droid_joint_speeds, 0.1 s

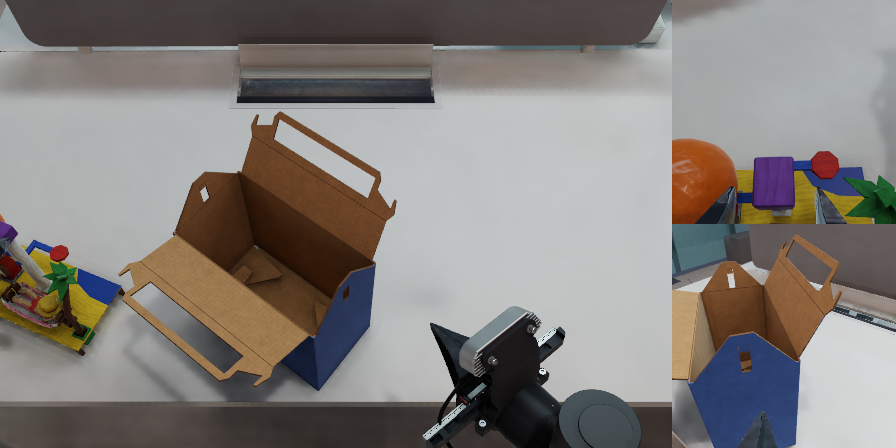R joints 48 44 35 -2 10 1, 241 -91 271, 77 60 -21, 61 -79 0, 0. L joints 38 95 76 -35 47 47, 399 456 195, 75 -32 -58, -40 -92 -1, 41. Camera -3 10 867, 53 1 -85, 1 -100 -1

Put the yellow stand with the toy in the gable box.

[0.00, 0.00, 0.00, 0.00, 0.00, 0.00, 1.00, -0.07, 0.04, -0.04, 0.11, -0.04, -0.08, 0.53]
